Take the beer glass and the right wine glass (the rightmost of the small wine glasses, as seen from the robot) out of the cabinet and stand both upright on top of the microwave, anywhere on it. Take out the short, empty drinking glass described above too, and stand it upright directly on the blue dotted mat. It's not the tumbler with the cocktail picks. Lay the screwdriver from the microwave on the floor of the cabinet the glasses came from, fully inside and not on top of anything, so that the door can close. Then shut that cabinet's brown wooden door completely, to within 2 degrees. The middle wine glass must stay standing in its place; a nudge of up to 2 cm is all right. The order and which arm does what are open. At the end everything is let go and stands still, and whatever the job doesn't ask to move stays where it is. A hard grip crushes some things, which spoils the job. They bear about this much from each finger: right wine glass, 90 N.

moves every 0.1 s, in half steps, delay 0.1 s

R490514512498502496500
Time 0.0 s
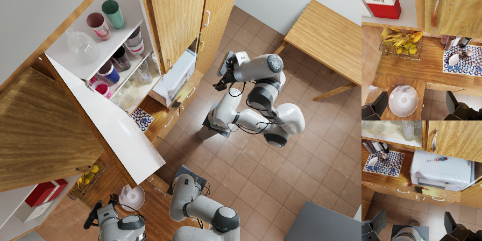C579 R550724350459588523545497589089e645745283 L399756183455587522547502588089e549701166

R481530525496502493500
R462554549495504487495
R452566560495506485495
R442582567493508481492
R440586571492508479495e459406507
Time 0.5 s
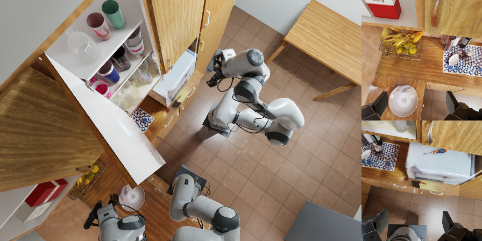C579 R542737360469593521548496588084e642736285 L399756183455587522547502588089e549701166

R437590570495508480492e449396515
R436590568497510481495
R433594559499510480492
R429594554501512479495
R426596544503514480491
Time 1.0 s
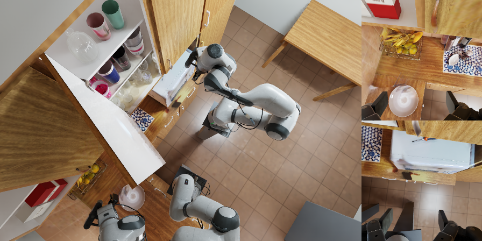C579 R526762376490598518554490583072e627710291 L399756183455587522547502588089e549701166

R426598535507514483494
R425598520511514486490
R423600512515516486494
R424596492521516489490
R423590476525516492494
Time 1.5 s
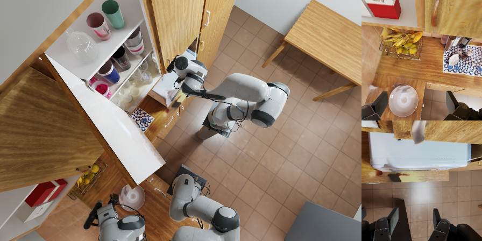C579 R504791382509595529564472572058e598689305 L399756183455587522547502588089e549701166

R420576462527514500488
R413568461528512506494
R406548460529506517490
R403532459527500522495
R408512464523496528491
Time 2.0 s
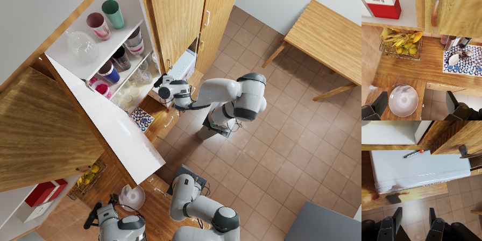C579 R483806371505587549571463559044e577684310 L399756183455587522547502588089e549701166

R409506467521494532500
R414496472520490535495
R420492471518486536500
R425484475515486535500
R427482476515486535500
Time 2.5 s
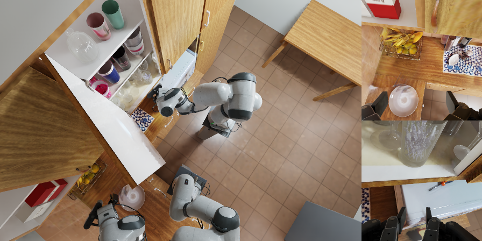C579 R460805362475574563576475560035e569684311 L399756183455587522547502588089e549701166

R427478476514484536500
R429476475514482536500
R433474478511484535494
R429474475511484535494
R435476477512484532494
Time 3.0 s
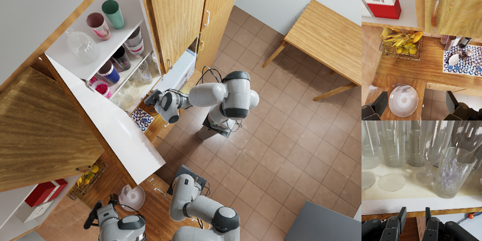C579 R442797355445552565572491569031e564685313 L399756183455587522547502588089e549701166

R440478479511486530500
R458486483506490521500
R470490486505492515500
R487496496504496507500
R494500496
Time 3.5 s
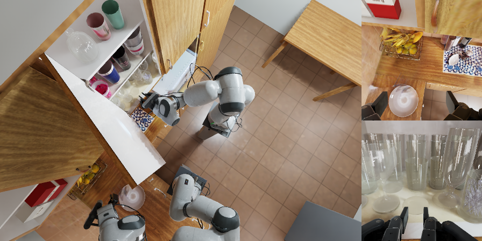C579 R430792351429534562566499575027e558685318 L399756183455587522547502588089e549701166

hold
hold
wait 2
R502492504500506500506
R505482509504512503506
R511468512506522504517
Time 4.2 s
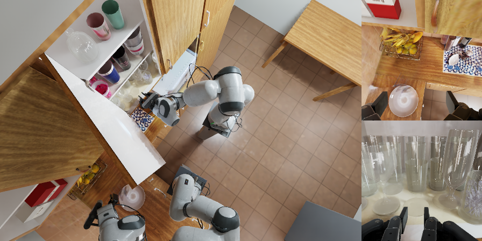C579 R430791352431533564568500574031e558685318 L399756183455587522547502588089e549701166

R517462516506528504513
R519454520506534504525
R518450522507536505516
R516456519506534504527
R514464513506530504518
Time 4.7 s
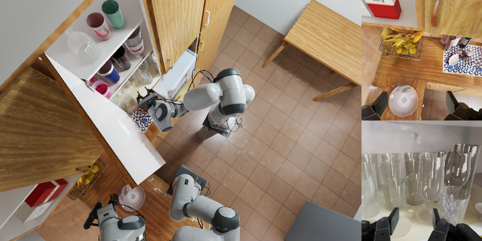C579 R434780358450526583586500552061e558685316 L399756183455587522547502588089e549701166

R508476512505520502513
R505484506503514501505
R505492504500506500500
R502496499
hold
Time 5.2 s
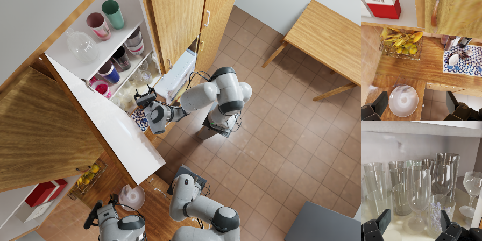C579 R436775360462523590592500539079e554686319 L399756183455587522547502588089e549701166

hold
hold
R491502518501504502500
R482504536501508502500
R468510557502512499500
R462512566502512499500
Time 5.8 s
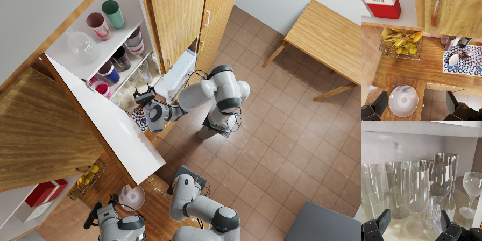C579 R434776365466522591594500535079e551687322 L399756183455587522547502588089e549701166

R466508562503510501500
R473506557
R480502548
R482502548
R483502542
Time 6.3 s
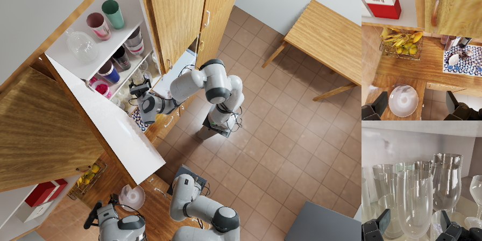C579 R427777381471521593596500530079e542691333 L399756183455587522547502588089e549701166

R485504537
R491502518500500500460
R496502506500500500460
R497500499500500500460
R498500501500500500460
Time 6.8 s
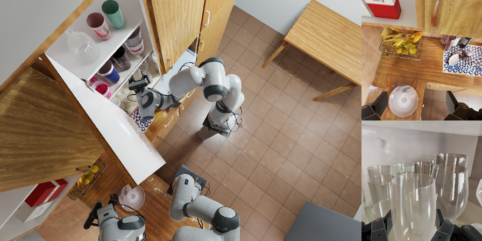C579 R425778387471521593596500530057e541692336 L399756183455587522547502588089e549701166

R498500501500500500460
R498500501500500500460
R498500501500500500460
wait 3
R494492488
R489484474
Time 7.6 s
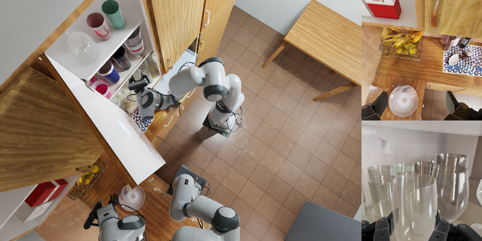C579 R425778386471521593595500530057e541692335 L399756183455587522547502588089e549701166

R497478454
R509480444
R530484435
R544488433
R560492429
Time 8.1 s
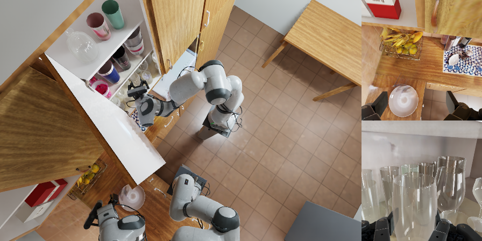C579 R426774373471521593595500530057e543691330 L399756183455587522547502588089e549701166

R568492427
R588500435
R605506442
R604542472500498500490
R594568495500496500490
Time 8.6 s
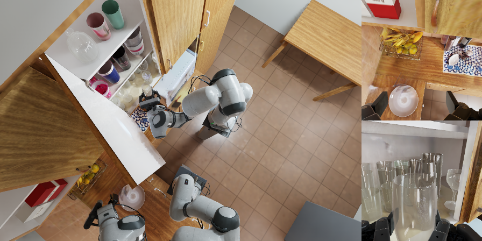C579 R447776356471521593595500530057e556686316 L399756183455587522547502588089e549701166

R571598529499496498490
R552600541499494498490
R542604548
R544602552500496500490
R547592557
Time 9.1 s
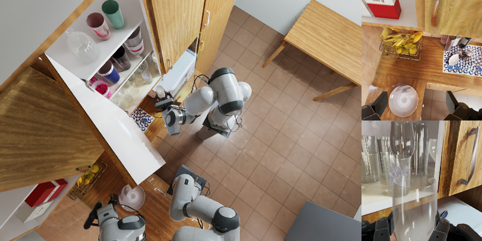C579 R465802363468523592594498534057e553687320 L399756183455587522547502588089e549701166

R549586565500496500490
R552574577502498499490
R556568584502500499490
R558556592500504500490
R557550599498506501490
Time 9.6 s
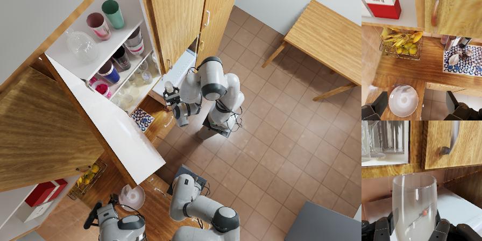C579 R481825385468523592594496534057e540695343 L399756183455587522547502588089e549701166

R557532603500506500490
R556522597503504501490
R556512602503506501490e546510551
R559518607500508500490
R557518608500508500490
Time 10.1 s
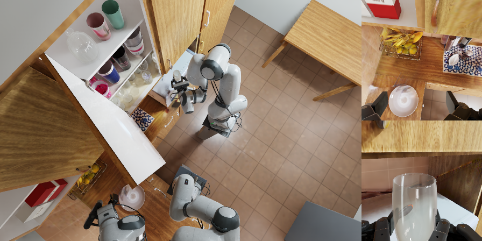C579 R495831410474522594596496527057e548702365 L399756183455587522547502588089e549701166

R552516606500508500490
R540518605501508502490e549524552
R529522606500508504490e550534560
R506530587500504504490
R483532560500502504490
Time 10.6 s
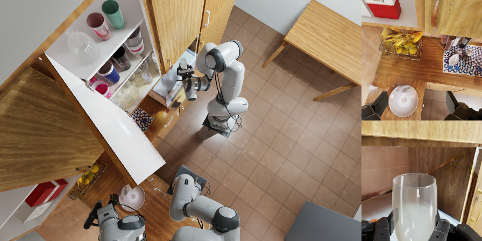C579 R506836439481521596598498519057e559707377 L399756183455587522547502588089e549701166

R475524526
R491522513e513530529
R506510504e520514517
R506502504
hold
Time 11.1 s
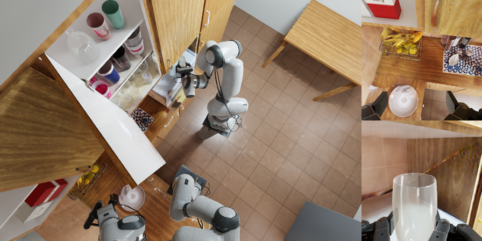C579 R504841445482520596598500519057e561715384 L399756183455587522547502588089e549701166

R498502496
hold
hold
hold
hold
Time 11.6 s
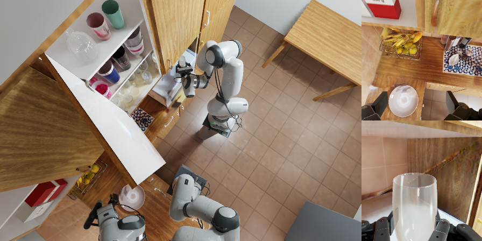C579 R504841445482520596598500519057e561715384 L399756183455587522547502588089e549701166

R500502500500500500524
R501502502500500500524
R501500502500500500524
R499496503503500501515e516508510
R502494486503500501506e516506510
